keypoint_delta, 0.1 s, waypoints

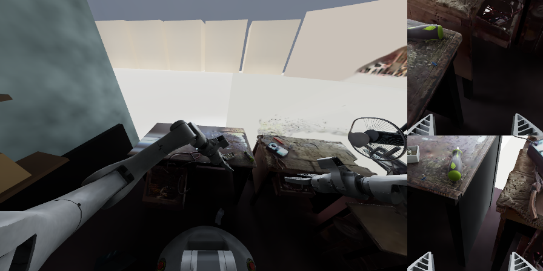R 479 510 365, -17 74 65, 97 0 26, 74. L 153 520 456, 62 77 16, 25 0 -97, 74. Base. Camera 645, 1 57 82, 100 -2 0

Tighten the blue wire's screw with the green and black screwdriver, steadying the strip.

R499500501507502501499502496 L500500500499500504501500496 B524505515
